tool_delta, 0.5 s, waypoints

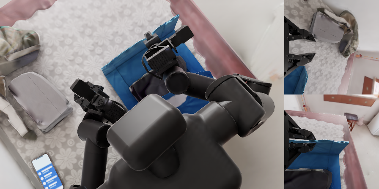R 30 1306 435, -15 83 54, 55 52 -65, 9. L -235 1344 231, -52 76 37, 58 0 82, 41. Camera 1505, 0 99 16, 100 0 0

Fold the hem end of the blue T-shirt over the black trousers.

R495581485493501509491 L500500500500500500501
